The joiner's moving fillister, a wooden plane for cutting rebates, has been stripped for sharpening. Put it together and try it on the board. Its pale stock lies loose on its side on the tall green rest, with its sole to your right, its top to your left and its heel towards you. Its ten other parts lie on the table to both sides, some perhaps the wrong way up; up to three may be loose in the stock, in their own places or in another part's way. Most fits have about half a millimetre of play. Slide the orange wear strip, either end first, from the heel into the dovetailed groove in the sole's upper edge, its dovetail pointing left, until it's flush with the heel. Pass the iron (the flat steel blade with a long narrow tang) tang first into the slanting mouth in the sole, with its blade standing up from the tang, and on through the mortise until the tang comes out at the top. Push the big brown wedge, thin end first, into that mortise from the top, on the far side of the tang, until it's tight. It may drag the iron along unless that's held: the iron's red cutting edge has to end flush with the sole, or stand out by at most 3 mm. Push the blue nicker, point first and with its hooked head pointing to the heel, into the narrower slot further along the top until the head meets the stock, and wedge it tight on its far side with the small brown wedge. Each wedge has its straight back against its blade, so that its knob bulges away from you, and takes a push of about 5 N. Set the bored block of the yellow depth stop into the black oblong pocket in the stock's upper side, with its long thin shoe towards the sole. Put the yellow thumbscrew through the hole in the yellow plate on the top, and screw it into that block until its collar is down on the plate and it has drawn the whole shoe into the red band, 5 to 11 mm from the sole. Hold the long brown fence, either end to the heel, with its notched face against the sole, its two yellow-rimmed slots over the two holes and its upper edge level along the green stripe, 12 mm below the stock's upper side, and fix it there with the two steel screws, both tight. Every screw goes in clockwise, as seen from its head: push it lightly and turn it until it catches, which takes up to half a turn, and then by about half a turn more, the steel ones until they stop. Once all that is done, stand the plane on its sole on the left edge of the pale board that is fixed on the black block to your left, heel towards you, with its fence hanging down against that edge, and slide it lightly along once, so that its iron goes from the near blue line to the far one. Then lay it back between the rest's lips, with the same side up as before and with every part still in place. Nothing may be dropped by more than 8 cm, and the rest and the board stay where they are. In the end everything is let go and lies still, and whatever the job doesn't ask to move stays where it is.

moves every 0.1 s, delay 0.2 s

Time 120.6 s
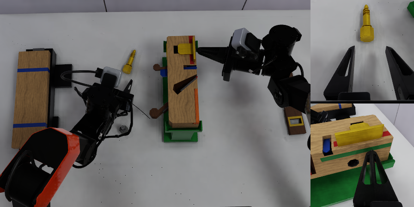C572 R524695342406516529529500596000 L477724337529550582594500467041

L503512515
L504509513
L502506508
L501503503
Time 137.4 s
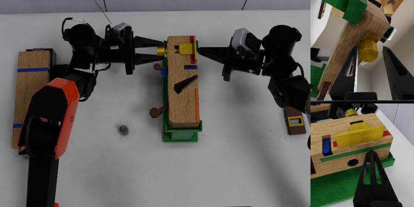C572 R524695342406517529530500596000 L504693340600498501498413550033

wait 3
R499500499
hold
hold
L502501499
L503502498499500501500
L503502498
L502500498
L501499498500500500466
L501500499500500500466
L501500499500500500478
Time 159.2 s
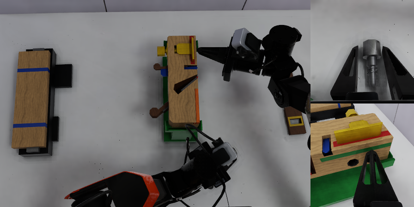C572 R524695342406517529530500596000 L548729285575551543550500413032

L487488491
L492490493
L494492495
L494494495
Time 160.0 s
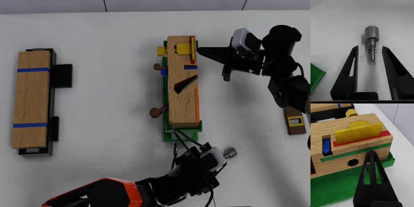C572 R524695342406517529530500596000 L540723282575551543550500414032

L500501498
L500501498
hold
hold
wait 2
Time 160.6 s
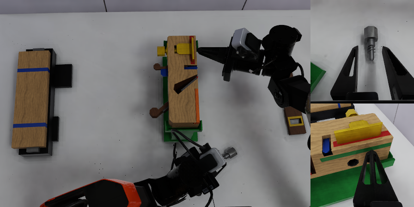C572 R524695342406517529530500596000 L540723281575551543550500414032

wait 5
R510497500498501499540
R520495501497503499540
R524492510493507497540
R527488522491513495532
R531486528490517494518
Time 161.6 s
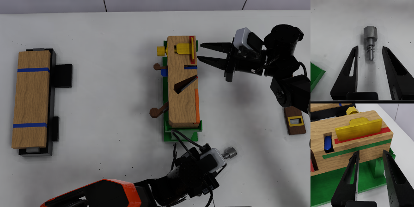C572 R526695341406521528530506595044 L540723281575551543550500414032

R535486527490518494507
R537490522489517493500
R538492518489517492500
R539494514489518492500
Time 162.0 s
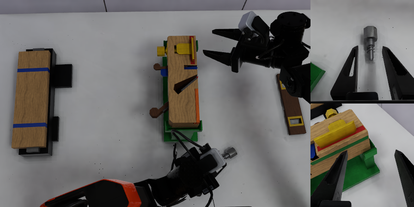C572 R532693347414533538545516588062 L540723281575551543550500414032

R540496510489517492500
R541499506489517492500
R543501503489517491500
R543503499489516491500
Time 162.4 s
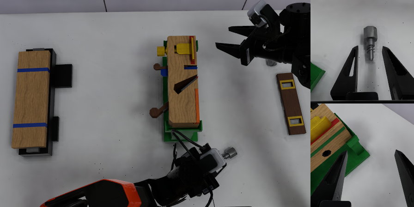C572 R543694350428552547565525572062 L540723281575551543550500414032

R545505497489517491500
R546508494489517490500
R545510491489516489500
R544511488489515490500
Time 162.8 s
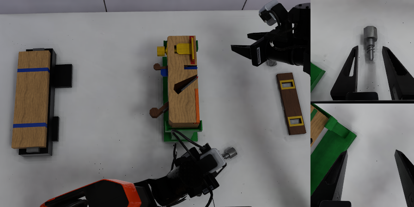C572 R554698348445569548580525555062 L540723281575551543550500414032

R543513486489514490500
R535508491493511493500
R534509489493511493500
R539512485492512491500
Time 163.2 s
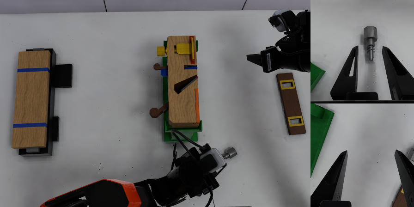C572 R564703343460581544589522540062 L540723281575551543550500414032

R535511486493511492500
R534512485492511492500
R536514482491511491500
R534513483492510492500
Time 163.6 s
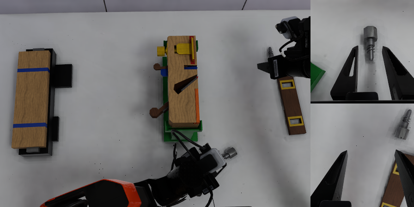C572 R572708338474588539594515529062 L540723281575551543550500414032

R531511484494509493500
R529509485495508493500
R528508486495508494500
R525507488496508495500
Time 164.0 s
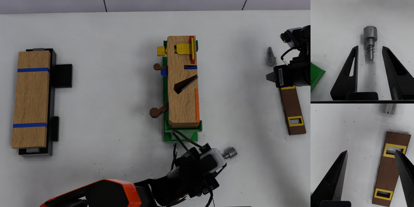C572 R580714332485594532597508521062 L540723281575551543550500414032

R522504491497507496500
R519503493498506496500
R519502494498505497500
R518502494498505497500
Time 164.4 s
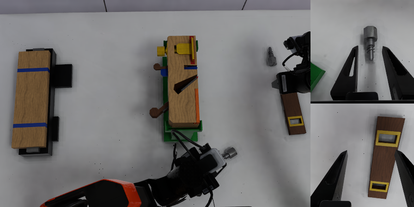C572 R584717328491596528599504516062 L540723281575551543550500414032

R519502494498505497500
R518502493498505497500
R519502493498505497500
R517500495499505497500
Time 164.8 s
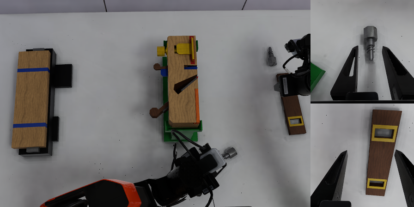C572 R585718327493596526599503515062 L540723281575551543550500414032

R515499498500505498500
R513498499500504499500
R513498499500504499500
R513498499500504499500
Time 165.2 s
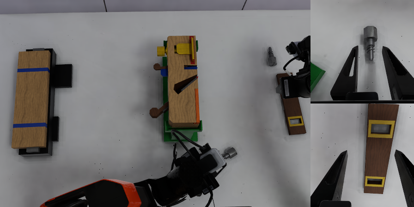C572 R586719325495597525599501513062 L540723281575551543550500414032

R513498499500503499500
R510498500
R505498500
R503499500
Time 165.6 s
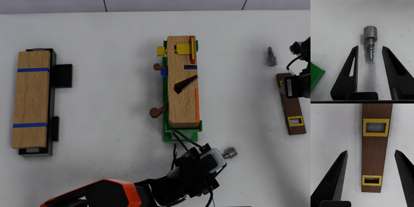C572 R589719325496597524599501511062 L540723281575551543550500414032

hold
hold
hold
hold
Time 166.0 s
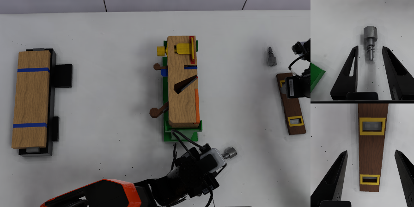C572 R590719325497597524599501510062 L540723281575551543550500414032

hold
R500511503501501500500
R501522506
R501525506
R501525504
R500519504
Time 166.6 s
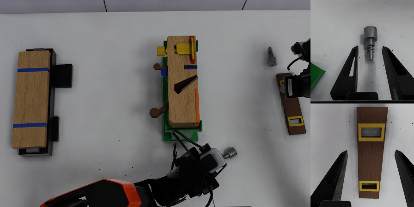C572 R590723327497596526600500510062 L540723281575551543550500414032

R499516503
R499510502
R499506500
R499502500500501500460
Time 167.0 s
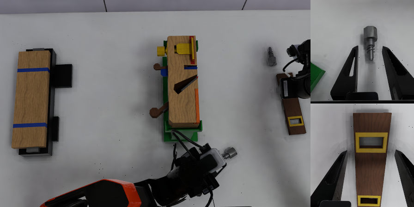C572 R590728328497597526600500510062 L540723281575551543550500414032

R499502500500501500460
R499502500500500500460
R499502500500500500460
R499501500500500500460
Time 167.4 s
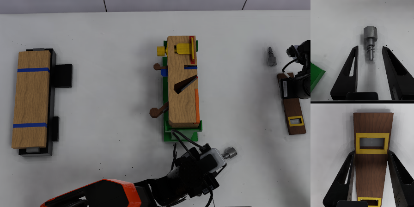C572 R590729328498597526600500509042 L540723281575551543550500414032

R499501500500500500460
R499492501
R500482502
R499476501
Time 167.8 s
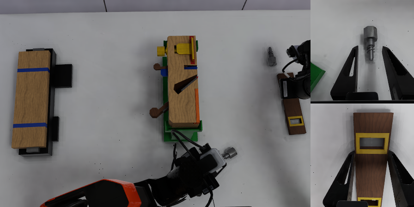C572 R590729328498597526600500509042 L540723281575551543550500414032

R499473503
R499480502
R499489502
R499496501
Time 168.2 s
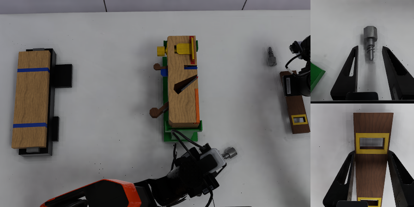C572 R590722328498597524600500509042 L540723281575551543550500414032

R499497500
R499497500
R499497500
R499497501
R499497501
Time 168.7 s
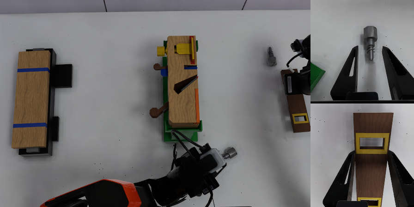C572 R590722328498597525600500508042 L540723281575551543550500414032

hold
hold
hold
hold
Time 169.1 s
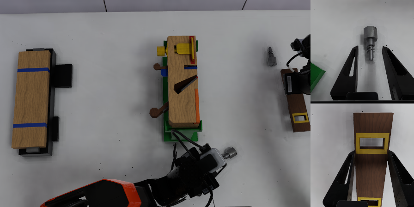C572 R590721328498597525600500509042 L540723281575551543550500414032

R498501505502502505490 L503485498501500498540
R496502510504505509490 L506470496502500496540
R498502508503504506490 L506472497502500496540
R500502508503504506490 L506467501502498495528
R496501512504505510490 L505464504502496495516
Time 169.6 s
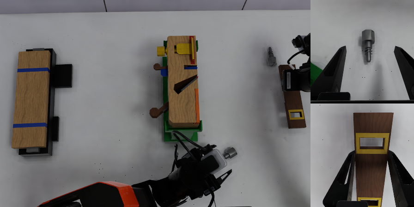C572 R588720331492595529600506506042 L541719280575549544550500414071

R497501514505506511490 L507459505502496494505
R497500514505506511490 L507455507501495493500
R496501514504505511490 L504455509501494493500
R496501514504505510490 L503456510501494494500
